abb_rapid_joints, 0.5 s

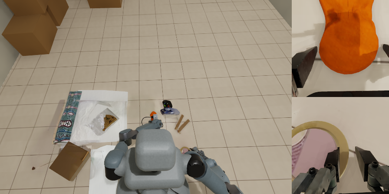R joints -108 45 28 85 23 6 -19, 206 -377 42, 57 30 -77, 47 -88 1, 25. L joints 23 -91 53 -44 -95 11 -48, 530 -51 4, 45 2 -89, 6 -100 0, 92. Camera -99 22 1609, 51 1 -86, -3 -100 -3
T_ROB_R: MoveAbsJ [-108.4,45.4,27.6,85.2,23.0,6.1,-18.7], vmax, fine, tool0;
T_ROB_R: g_MoveTo 24.9;
T_ROB_L: MoveAbsJ [23.2,-90.9,52.6,-43.5,-95.3,11.0,-47.7], vmax, fine, tool0;
T_ROB_L: g_MoveTo 92.4;

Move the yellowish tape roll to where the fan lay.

T_ROB_R: g_MoveTo 0.0;
T_ROB_L: MoveAbsJ [23.2,-90.0,52.6,-45.2,-95.4,10.7,-48.7], vmax, fine, tool0;
T_ROB_L: g_MoveTo 85.1;
